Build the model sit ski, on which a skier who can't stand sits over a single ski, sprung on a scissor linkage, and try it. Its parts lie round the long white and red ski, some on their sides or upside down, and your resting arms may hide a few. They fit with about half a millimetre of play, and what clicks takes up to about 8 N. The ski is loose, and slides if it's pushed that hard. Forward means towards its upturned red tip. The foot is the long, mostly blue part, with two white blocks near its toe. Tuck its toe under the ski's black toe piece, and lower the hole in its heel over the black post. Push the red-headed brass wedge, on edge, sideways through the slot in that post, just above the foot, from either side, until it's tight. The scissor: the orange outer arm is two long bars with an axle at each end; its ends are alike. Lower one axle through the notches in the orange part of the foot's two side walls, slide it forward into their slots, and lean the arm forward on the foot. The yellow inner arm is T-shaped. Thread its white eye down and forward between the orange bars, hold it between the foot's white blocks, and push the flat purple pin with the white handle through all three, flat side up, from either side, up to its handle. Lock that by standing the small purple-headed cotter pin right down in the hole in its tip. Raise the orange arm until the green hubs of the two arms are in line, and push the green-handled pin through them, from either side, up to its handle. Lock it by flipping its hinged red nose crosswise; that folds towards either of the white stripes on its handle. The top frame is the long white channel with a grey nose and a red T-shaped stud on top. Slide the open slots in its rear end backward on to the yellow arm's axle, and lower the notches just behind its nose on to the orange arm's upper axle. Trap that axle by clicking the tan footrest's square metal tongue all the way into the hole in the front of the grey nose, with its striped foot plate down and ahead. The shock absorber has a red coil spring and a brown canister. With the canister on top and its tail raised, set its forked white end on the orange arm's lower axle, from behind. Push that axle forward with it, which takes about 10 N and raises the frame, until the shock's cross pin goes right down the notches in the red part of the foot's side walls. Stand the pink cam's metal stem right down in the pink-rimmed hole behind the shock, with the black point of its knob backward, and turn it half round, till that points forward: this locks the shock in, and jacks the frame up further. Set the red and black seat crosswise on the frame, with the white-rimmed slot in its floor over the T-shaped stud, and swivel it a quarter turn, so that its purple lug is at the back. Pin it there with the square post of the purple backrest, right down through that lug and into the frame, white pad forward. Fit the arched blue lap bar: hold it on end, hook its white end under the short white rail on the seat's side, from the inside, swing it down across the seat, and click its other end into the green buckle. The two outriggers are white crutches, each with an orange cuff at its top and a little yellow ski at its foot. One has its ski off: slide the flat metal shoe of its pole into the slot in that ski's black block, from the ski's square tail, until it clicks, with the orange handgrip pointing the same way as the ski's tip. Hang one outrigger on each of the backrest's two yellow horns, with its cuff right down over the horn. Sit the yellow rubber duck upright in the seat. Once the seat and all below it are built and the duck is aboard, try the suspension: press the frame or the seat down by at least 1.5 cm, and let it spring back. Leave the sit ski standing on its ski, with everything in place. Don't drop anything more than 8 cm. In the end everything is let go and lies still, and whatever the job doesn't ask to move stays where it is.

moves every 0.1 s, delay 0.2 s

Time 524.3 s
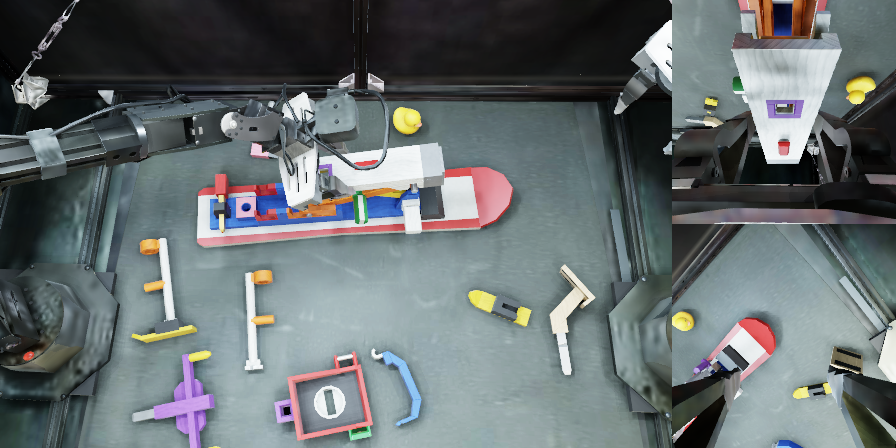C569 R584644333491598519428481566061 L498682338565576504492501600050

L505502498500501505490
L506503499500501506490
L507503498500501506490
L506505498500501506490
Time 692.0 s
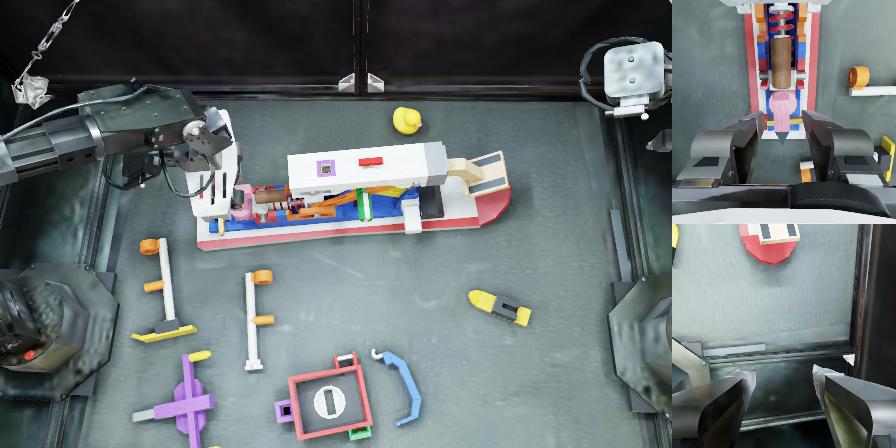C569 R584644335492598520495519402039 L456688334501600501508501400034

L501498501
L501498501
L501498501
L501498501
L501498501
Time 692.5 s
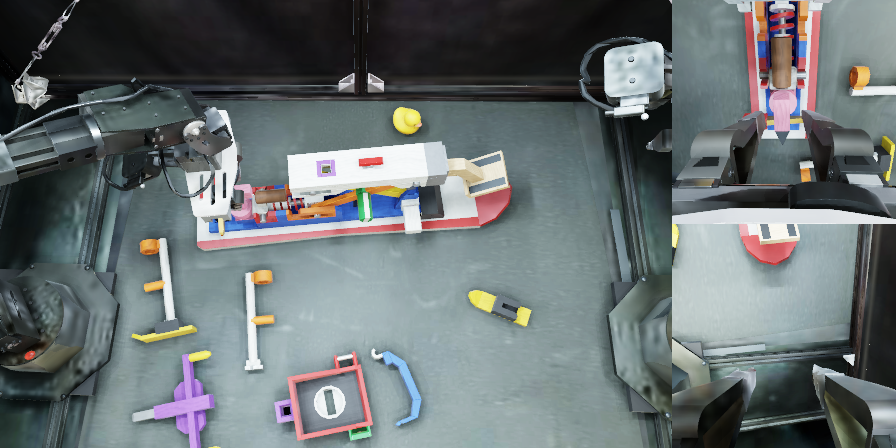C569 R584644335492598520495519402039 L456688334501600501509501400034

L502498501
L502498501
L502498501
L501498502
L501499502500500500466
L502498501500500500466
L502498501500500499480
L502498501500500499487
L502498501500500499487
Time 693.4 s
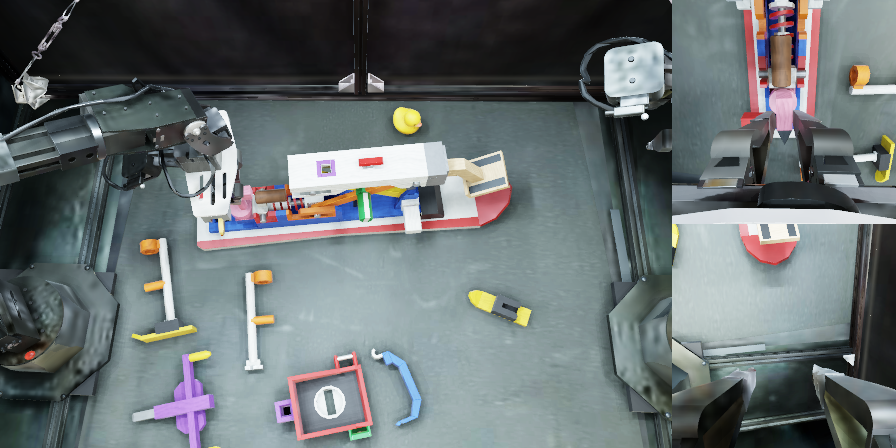C569 R584644335492598520495519402039 L456689334500600500509500400013

L502498502501500499487
L502498502
L502498501
L502498501
L502498501
L502498501
L502498502
L502498502
L502498502
L502498501
L502498502
L501498501
L502498501
L502498501
L502498501501519500490
L501498502501537500490
L502498502501547500490
L502498502500548500490
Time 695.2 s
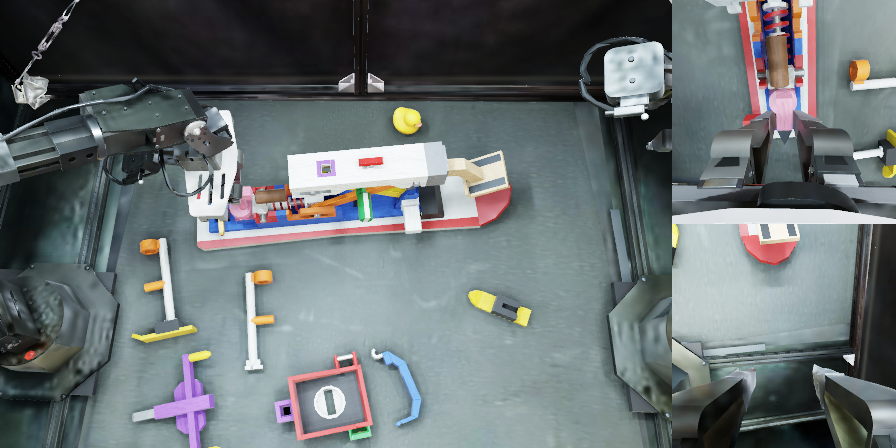C569 R584644335492598520495519402039 L456689334500600501487501401013

L502498501500548500490
L503498501500548500490
L503498500500548500490
L503498500500549500490
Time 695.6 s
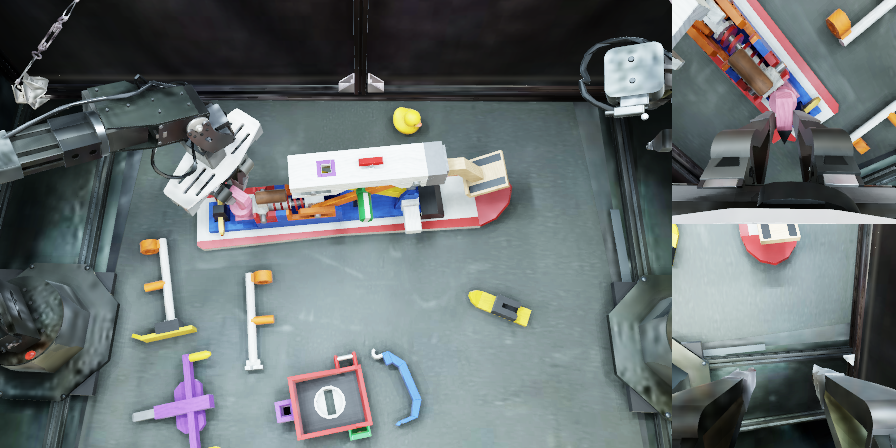C569 R584644335492598520495519402039 L456689334500600501431501428013

L503498500500549499490
L502498500500549500490
L502498500500549500490
L502498499500549500490
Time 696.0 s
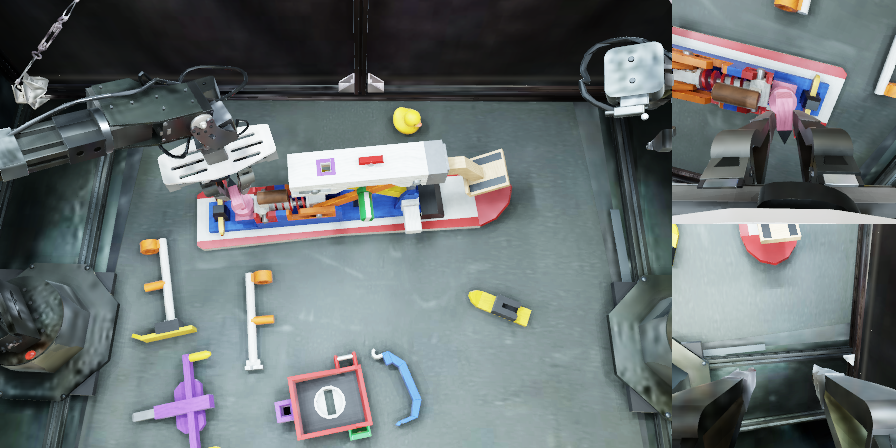C569 R584644335492598520495519402039 L456689334500600501402500482013

L502498499501549500490
L503498499501549500490
L503499498501550501490
L502499499501550501490
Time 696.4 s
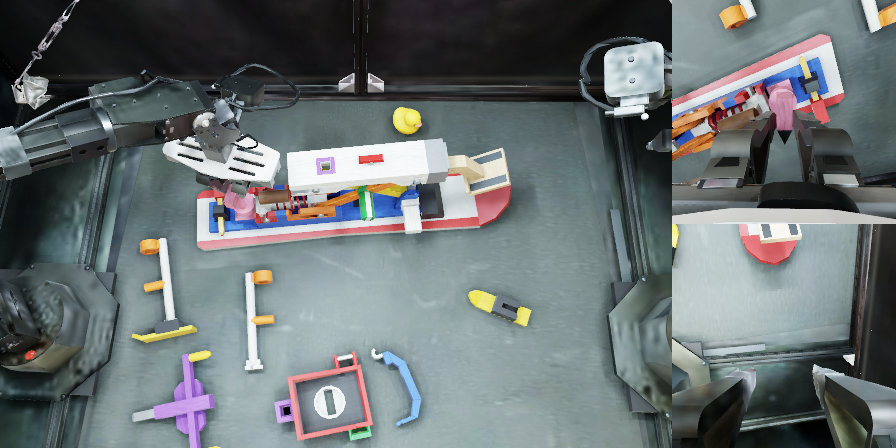C569 R584644335492598520495519402039 L456688334501600501410500543013

L502498498500550500490
L501498498500550501490
L502499498501550501490
L501499498500549501490
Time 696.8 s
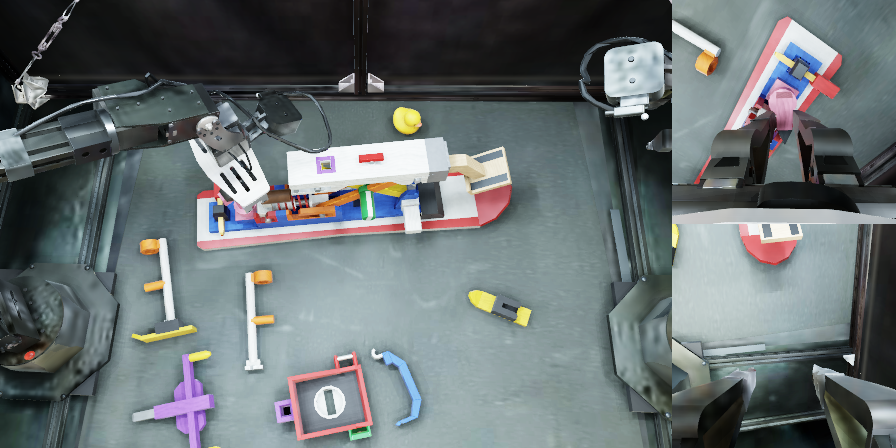C569 R584644335492598520495519402039 L456688334501600501453499588013

L501499498500532500490
L501499499500513500490
hold
L500499498
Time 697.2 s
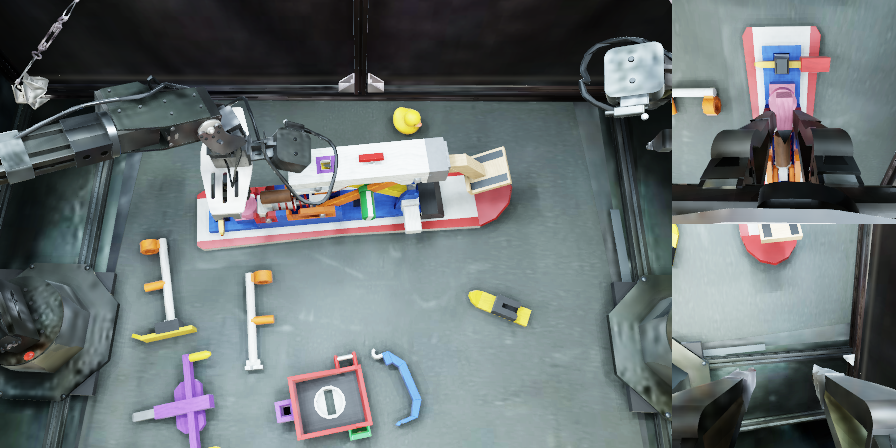C569 R584644335492598520495519402039 L456688334500600501494499600013

L500499498
hold
L501499498
L501499498
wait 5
L500500500
L499501501
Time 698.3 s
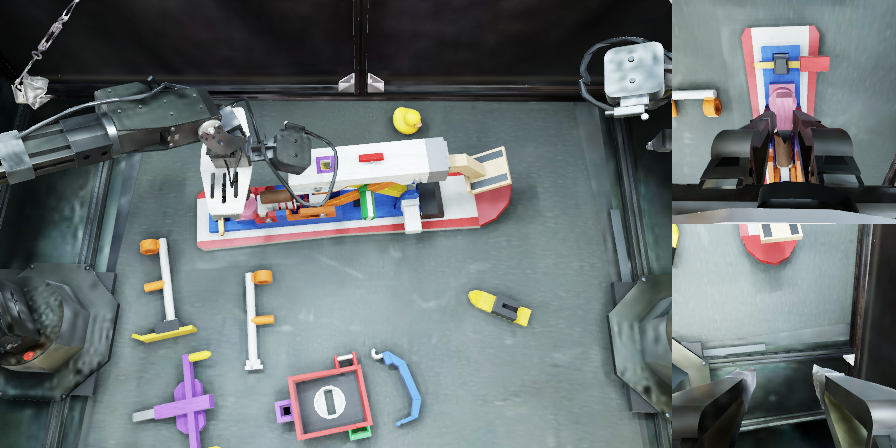C569 R584644335492598520495519402039 L456688334500600501495499600013

L499501501500499500514
L500501500500499500511
L500501500500499500508
hold
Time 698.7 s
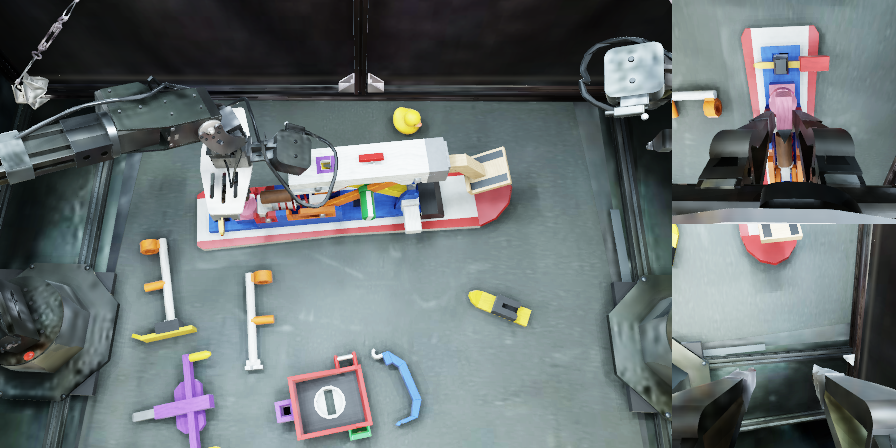C569 R584644335492598520495519402039 L456688334500600501495499600023

L499500502
L499501502
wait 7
L500495501
L500489502
L502474501
L504459502
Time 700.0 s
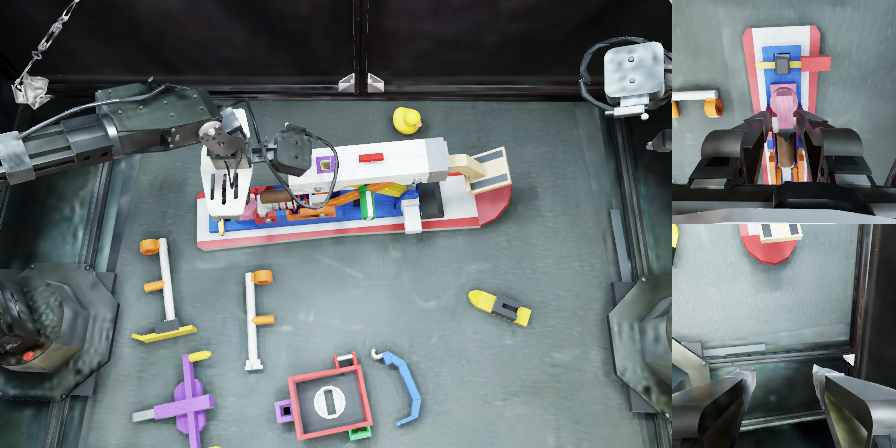C569 R584644335492598520495519402039 L456688333498600500495500600023

L515462491503498497500
L523472480505497495500
L530481470506499495500
L531488466505500494500
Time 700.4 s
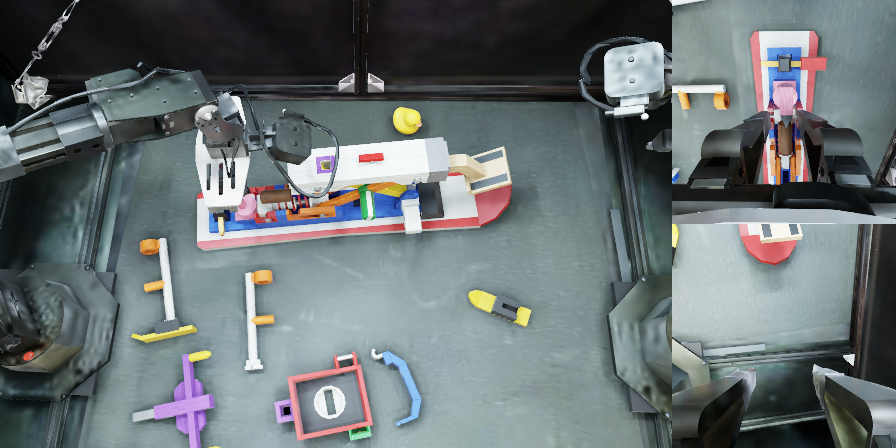C569 R584644335492598520495519402039 L458680331498600502490498600023

L529496467505499493500
L527500467505499493500
L519500475504500494500
L516503473502500495500
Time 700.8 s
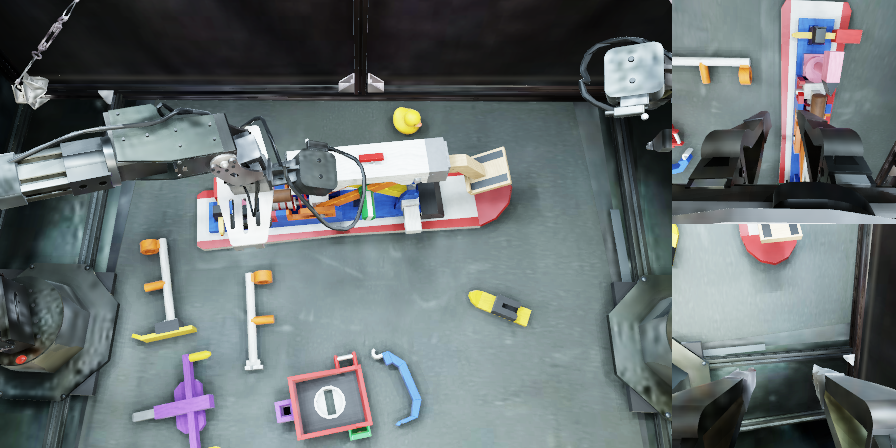C569 R584644335492598520495519402039 L468679319504600507487494599023

L516505470502499495500
L518507464502499495500
L514505470502501496500
L511507470501501496500
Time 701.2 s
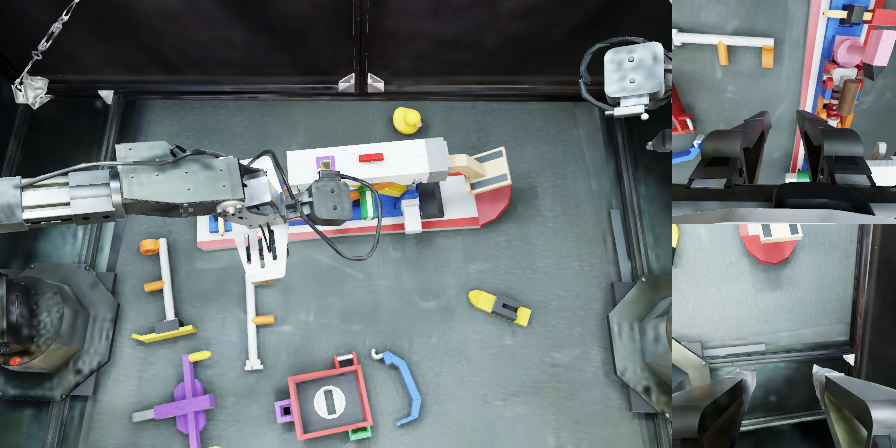C569 R584644335492598520495519402039 L473681309510599509484492598023

L511507468501500495500
L513509462501500495500
L510507469501501496500
L507507469500501496500
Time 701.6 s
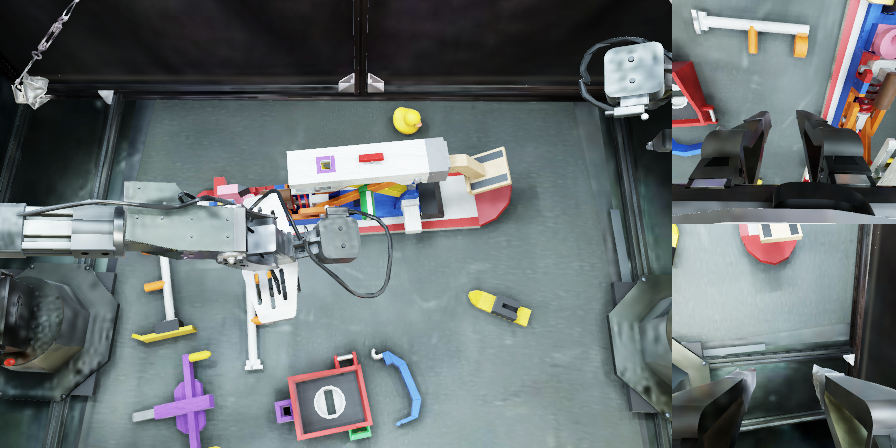C569 R584644335492598520495519402039 L477683298515598510482493598023

L507508467500500496500
L508508460499500495500
L505506468499501496500
L504507469499501496500
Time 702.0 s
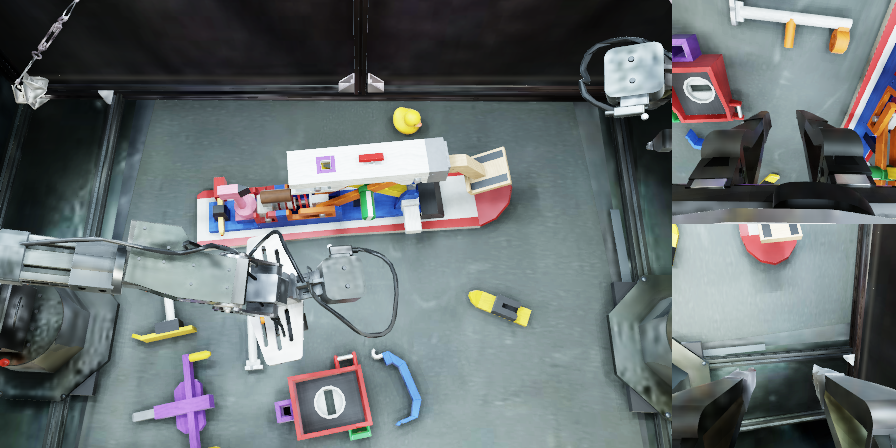C569 R584644335492598520495519402039 L480686286520597509480495598023

L503509471499500496500
L503510468499501496500
L502507473499502497500
L503509482
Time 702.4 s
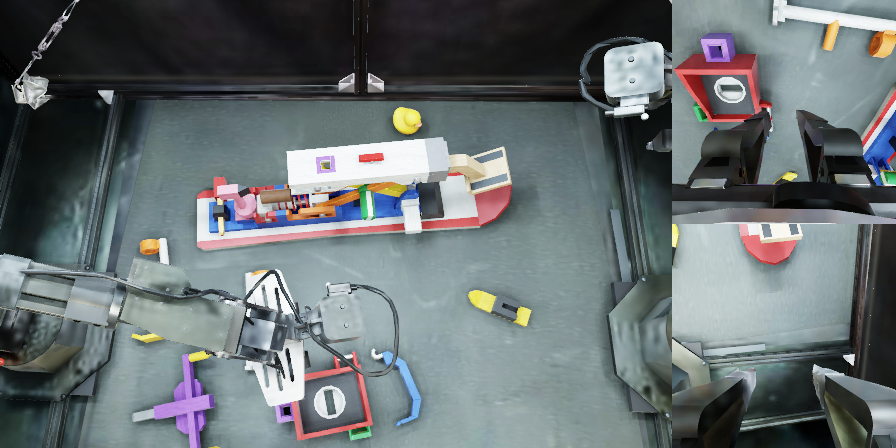C569 R584644335492598520495519402039 L481689276525597507479498598023

L503512489
L503513493
L502511494500501499500
L502507495
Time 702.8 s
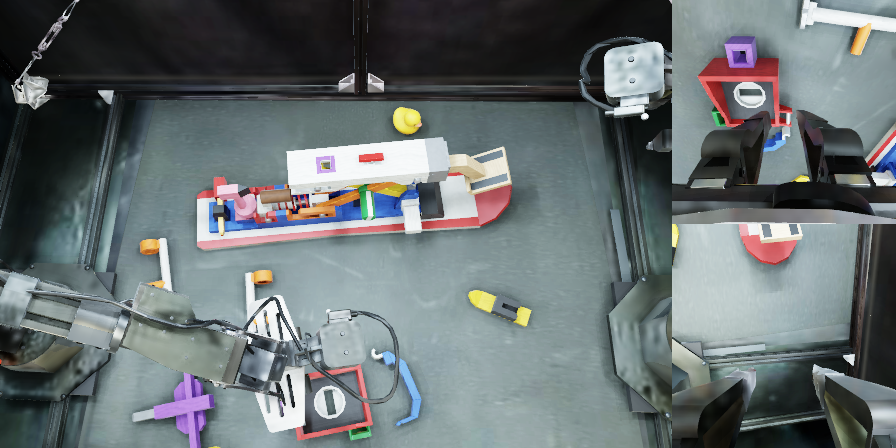C569 R584644335492598520495519402039 L482693271526596507479499598023

L502506496
L502507498
L502508498
L502509499
